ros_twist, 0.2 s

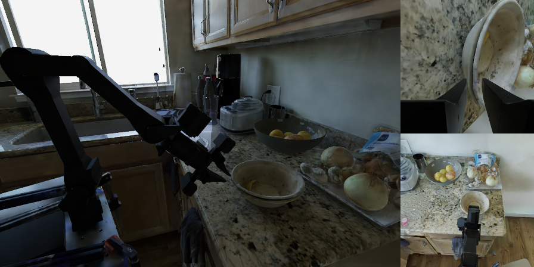R 343 -134 90, 69 -27 -68, 63 -23 74, 16. Camera 30 -482 397, 52 78 -36, 82 -57 -3

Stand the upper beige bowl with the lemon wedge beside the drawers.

twist: {linear: {x: 0.057, y: -0.026, z: -0.045}, angular: {x: 0.00, y: 0.00, z: 0.00}}
gripper: {position: 0.016}
